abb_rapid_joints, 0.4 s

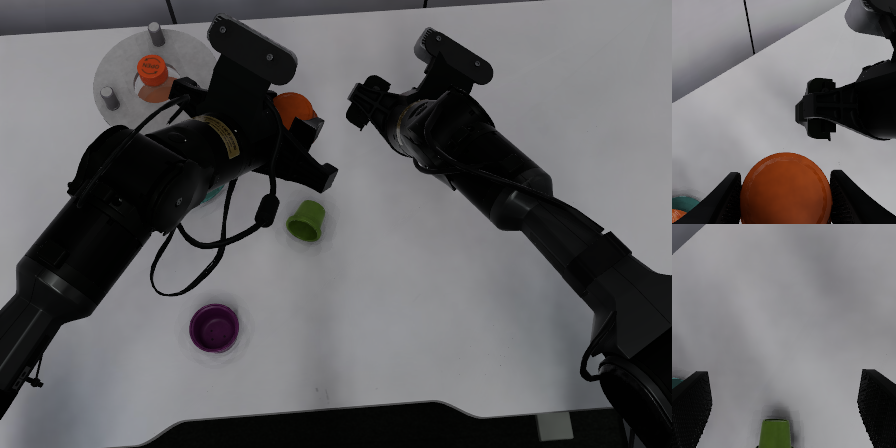R joints 31 110 -90 -18 47 73, 448 -104 187, 53 7 -84, -45 -82 -35, 77. L joints -37 95 -93 0 43 3, 392 16 318, 57 -46 -68, -63 -78 0, 45. Camera 31 2 947, 37 -3 -93, -8 -100 0
T_ROB_R: MoveAbsJ [30.8,110.3,-90.2,-18.0,46.6,73.0], vmax, fine, tool0;
T_ROB_R: g_MoveTo 77.3;
T_ROB_L: MoveAbsJ [-37.2,95.0,-92.9,-0.3,43.4,2.5], vmax, fine, tool0;
T_ROB_L: g_MoveTo 45.2;

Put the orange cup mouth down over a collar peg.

T_ROB_R: MoveAbsJ [39.9,119.7,-95.2,-16.9,52.3,80.0], vmax, fine, tool0;
T_ROB_R: g_MoveTo 77.7;
T_ROB_L: MoveAbsJ [-23.2,106.1,-116.9,-0.3,57.2,1.9], vmax, fine, tool0;
T_ROB_L: g_MoveTo 31.9;
